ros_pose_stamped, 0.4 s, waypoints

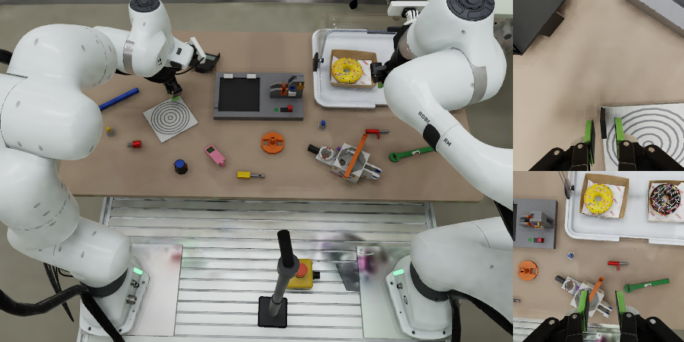R 368 -268 291, 31 2 -95, 7 -100 0, 36. L 515 297 30, -1 1 -100, -83 -56 0, 28. Camera -208 25 1051, 42 1 -91, 2 -100 0
right_pose: {position: {x: 0.3684, y: -0.2676, z: 0.2913}, orientation: {x: -0.987, y: -0.036, z: -0.155, w: 0.004}}
right_gripper: {position: 0.0358}
left_pose: {position: {x: 0.5154, y: 0.2970, z: 0.0300}, orientation: {x: -0.883, y: 0.469, z: 0.004, w: 0.001}}
left_gripper: {position: 0.0276}

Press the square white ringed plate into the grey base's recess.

right_pose: {position: {x: 0.3684, y: -0.2676, z: 0.2914}, orientation: {x: -0.987, y: -0.036, z: -0.154, w: 0.003}}
right_gripper: {position: 0.0364}
left_pose: {position: {x: 0.5158, y: 0.2973, z: 0.0226}, orientation: {x: -0.884, y: 0.468, z: 0.003, w: 0.003}}
left_gripper: {position: 0.0279}
